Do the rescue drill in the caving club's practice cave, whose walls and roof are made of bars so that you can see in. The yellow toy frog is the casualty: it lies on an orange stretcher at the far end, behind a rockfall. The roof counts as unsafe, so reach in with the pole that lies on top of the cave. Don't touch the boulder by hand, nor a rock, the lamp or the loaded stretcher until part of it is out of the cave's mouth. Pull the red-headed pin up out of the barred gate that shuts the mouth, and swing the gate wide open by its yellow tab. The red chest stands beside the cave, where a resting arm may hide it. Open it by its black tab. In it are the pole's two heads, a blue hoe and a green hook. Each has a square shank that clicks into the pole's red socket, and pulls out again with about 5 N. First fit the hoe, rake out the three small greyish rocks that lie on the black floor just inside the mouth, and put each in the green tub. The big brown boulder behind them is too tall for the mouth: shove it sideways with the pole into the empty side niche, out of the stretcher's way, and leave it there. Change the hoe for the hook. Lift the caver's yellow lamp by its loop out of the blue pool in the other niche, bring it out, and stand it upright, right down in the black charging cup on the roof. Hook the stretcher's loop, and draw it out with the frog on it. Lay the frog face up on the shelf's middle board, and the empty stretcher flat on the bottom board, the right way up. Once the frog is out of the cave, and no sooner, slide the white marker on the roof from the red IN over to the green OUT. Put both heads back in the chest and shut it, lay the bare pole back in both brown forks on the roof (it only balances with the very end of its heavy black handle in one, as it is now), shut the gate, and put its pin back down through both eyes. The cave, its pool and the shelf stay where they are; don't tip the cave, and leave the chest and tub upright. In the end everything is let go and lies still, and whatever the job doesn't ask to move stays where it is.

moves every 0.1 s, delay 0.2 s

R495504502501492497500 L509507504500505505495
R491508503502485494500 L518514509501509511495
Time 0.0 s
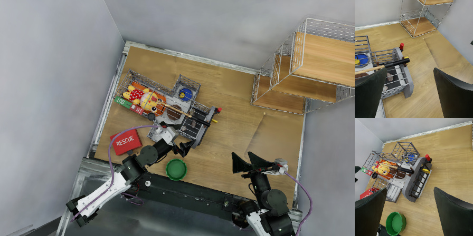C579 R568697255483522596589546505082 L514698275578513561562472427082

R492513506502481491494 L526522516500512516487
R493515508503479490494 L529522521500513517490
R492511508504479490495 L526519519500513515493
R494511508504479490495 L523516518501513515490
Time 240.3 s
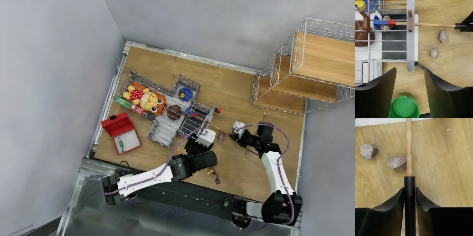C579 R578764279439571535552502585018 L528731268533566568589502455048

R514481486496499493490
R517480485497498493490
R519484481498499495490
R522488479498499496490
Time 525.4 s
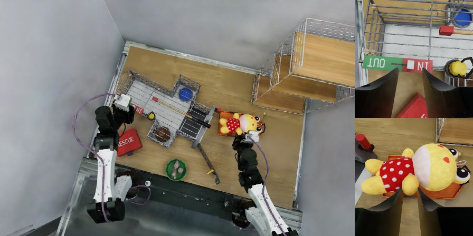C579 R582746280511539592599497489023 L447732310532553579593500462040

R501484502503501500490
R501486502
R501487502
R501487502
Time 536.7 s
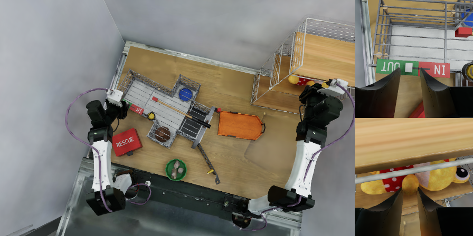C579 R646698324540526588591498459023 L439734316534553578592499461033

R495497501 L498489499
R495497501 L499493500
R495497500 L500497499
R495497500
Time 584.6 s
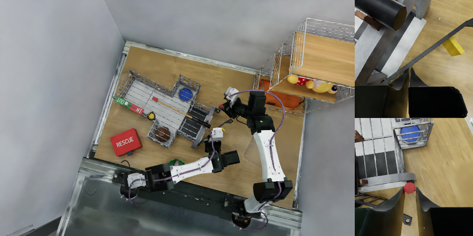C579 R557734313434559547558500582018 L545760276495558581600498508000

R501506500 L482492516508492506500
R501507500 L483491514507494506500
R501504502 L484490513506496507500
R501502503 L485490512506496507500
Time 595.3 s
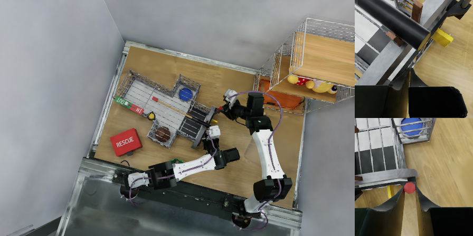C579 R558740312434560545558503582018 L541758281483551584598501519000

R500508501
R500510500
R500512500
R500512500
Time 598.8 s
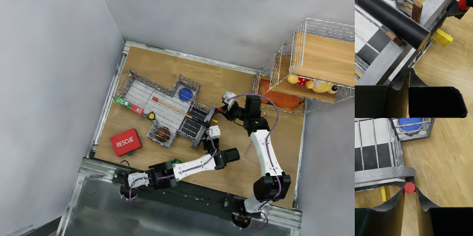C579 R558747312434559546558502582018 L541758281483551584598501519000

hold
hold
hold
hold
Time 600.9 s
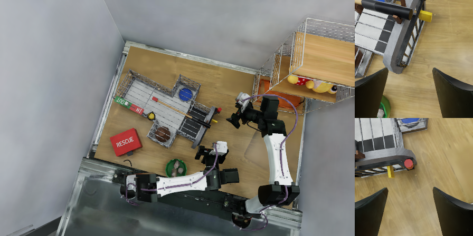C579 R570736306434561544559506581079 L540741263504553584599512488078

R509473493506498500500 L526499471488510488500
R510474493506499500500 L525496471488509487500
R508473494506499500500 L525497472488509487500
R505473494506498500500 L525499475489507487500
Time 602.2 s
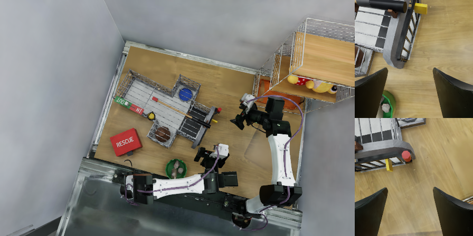C579 R574736304434561543559506581080 L540740259509557582597515480079

R500472496506498500500 L524503480490504488500
R500473496506498500500 L521503484491504489500
R500474495506499500500 L520502485491503489500
R500474495506499500500 L520502485491503490500
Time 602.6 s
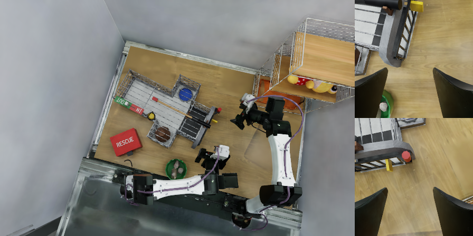C579 R574735304434561543559506581080 L541740257511558581597513478079

R500474495506499500500 L520502485491503490500
R500474496506499500500 L520502485491503490500
R500474496506499500500 L520502485491503490500
R500476496505499500500 L520501485492503490500
R500481496504499500500 L520501485492503490500
R500483497503499500500 L520501486492503490500
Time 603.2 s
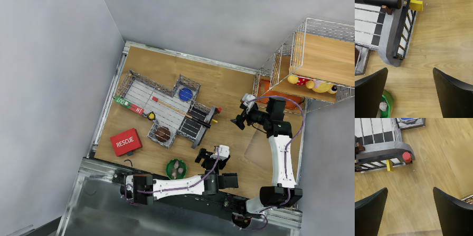C579 R574734304434561544558505581080 L541741257511558581597513478079

R500483497503499501500 L520501486492503490500
R500483497503499500500 L520501485492503490500
R500483497504499500500 L520501485492503490500
R501484497504499500500 L520501486492503490500
R501484497504499500500 L520501485492503490500
R501484497503499500500 L520501486492503490500
R501484497504499500500 L520501486492503490500
R501484497504499500500 L520501486492503490500
R501484497504499500500 L520501485492503490500
R500484498504499500500 L520501485492503490500
R501484497504499500500 L519501486492503490500
R500485498503499500500 L518500488493502490500
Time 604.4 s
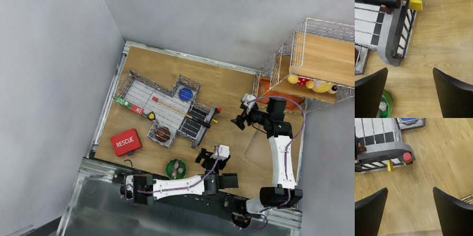C579 R574733304434560545558504581080 L541741257511559580597512477079

R500487498 L517500489493502491500
R501488498 L516500489493502491500
R501489498 L516500489493502491500
R500489498 L516500489493502491500
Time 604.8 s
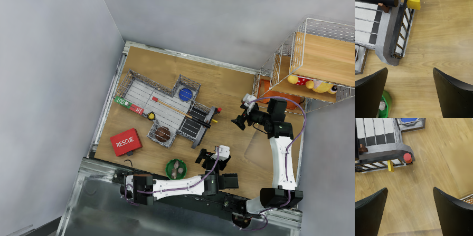C579 R574732303434560545558503581080 L542741256512559580597511477079

R500489499 L516500489494502491500
R500489499 L516500489494502491500
R500489499 L514499490494502492500
R500490499 L512499491495502493500
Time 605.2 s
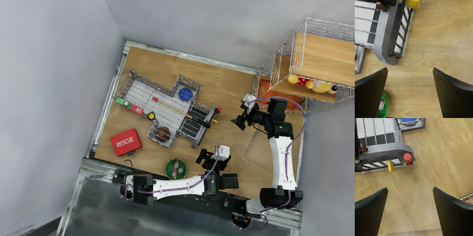C579 R574731303434560545558503581080 L543741256513560579597510476079

R500490499 L511499492495501494500
R500491499 L510499492495501494500
R500492498 L510499492495501494500
R500493498 L510499492496501494500
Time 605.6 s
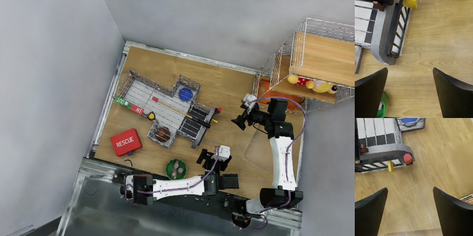C579 R574731303434560545558503581080 L543741255515560578597508476079

R500493499 L510499492496501494500
R500493499 L510499493496501494500
R500493499 L510499493496501494500
R500493499 L510499493496501494500
R500493499 L510499493496501494500
R500493499 L510499493496501494500
R501493499 L509499493496501495500
R500494499 L507499494497501496500
R500496499 L504498496498501497500
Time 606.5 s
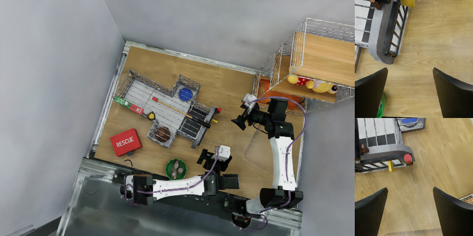C579 R574730303434560545558503582080 L544741255516561577597506475079

R500498499 L503498498
L502498499
hold
hold
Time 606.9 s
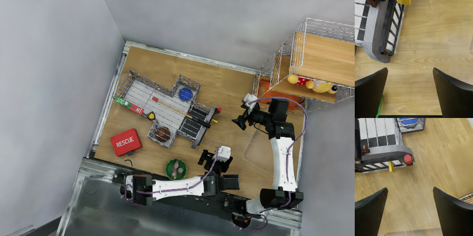C579 R574729303433559546558502582080 L546741254518562576597503475079

hold
hold
hold
hold
hold
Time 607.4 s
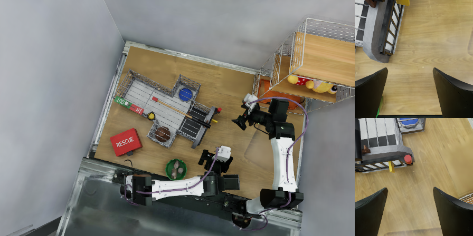C579 R574729303433559546558502582080 L546741253519562576597502474079

hold
hold
hold
hold
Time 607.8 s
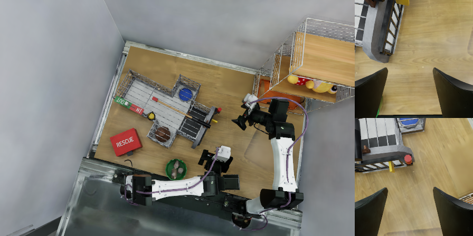C579 R574729303433559546558502582080 L546741253519563576597502474079

hold
hold
hold
hold
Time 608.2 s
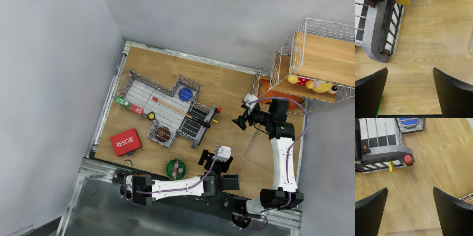C579 R574729303433559546558502582080 L546741253519563576597502474079

hold
hold
hold
hold
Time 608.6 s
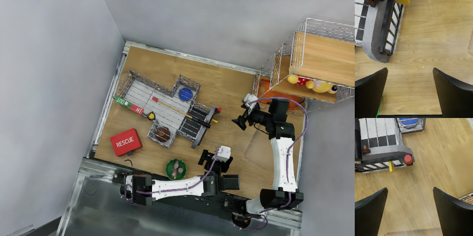C579 R574729303433559546558502582080 L546741253519563576597502474079

done
